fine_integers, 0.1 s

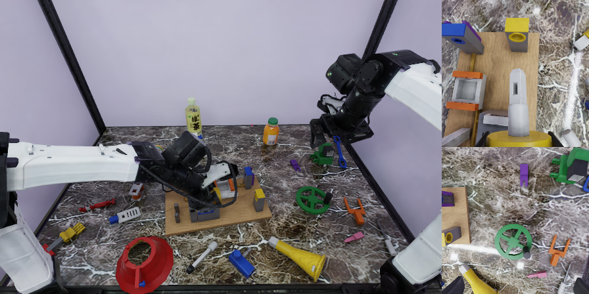R 308 -302 252, 27 4 -96, 14 -99 -1, 96. L 227 16 127, 22 -55 -81, -96 -27 -8, 50. Camera -171 -6 653, 76 1 -65, 0 -100 -1
30821,-30169,25184,-30798,-2146,-4258,9620,22704,1643,12680,21407,-16713,7675,5010

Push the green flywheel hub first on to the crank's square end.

30812,-30172,25177,-30802,-2145,-4239,9620,24709,-1284,11950,20124,-17319,9970,3776
